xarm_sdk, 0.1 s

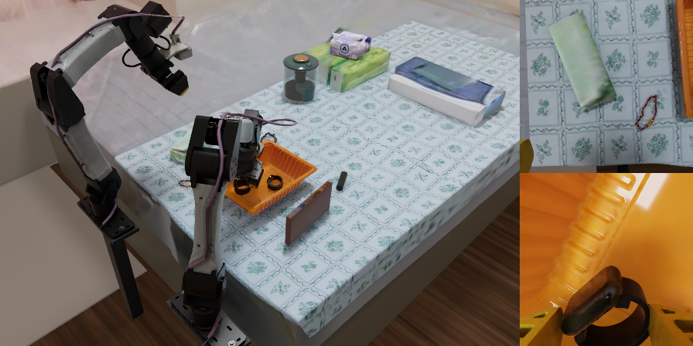R 339 37 51, 15 28 -95, 51 -84 -17, 48. L 283 261 293, 45 -2 -89, -3 -100 0, 94. Camera -325 -769 943, 52 57 -64, 74 -67 0
right.set_servo_cartesian([338.8, 36.8, 51.1, -169.9, -15.6, 28.3])
right.set_gripper_position(436)
left.set_servo_cartesian([283.3, 261.1, 293.5, 179.9, -26.9, -2.0])
left.set_gripper_position(850)

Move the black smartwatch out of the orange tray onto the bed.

right.set_servo_cartesian([339.4, 34.9, 120.0, -169.0, -20.9, 27.5])
right.set_gripper_position(54)
left.set_servo_cartesian([303.9, 227.5, 269.7, 180.2, -26.5, -7.1])
left.set_gripper_position(792)
